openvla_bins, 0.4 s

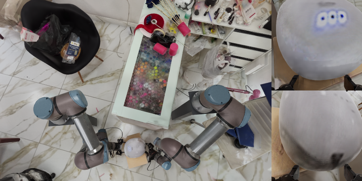R 101 573 1597, -55 -22 80, 10 -97 -20, 88. L -115 574 1599, 58 32 75, -9 94 -33, 88. Camera 1858, -1 -27 -96

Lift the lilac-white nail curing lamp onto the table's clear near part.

125 129 126 128 128 128 255 130 128 127 128 128 128 255
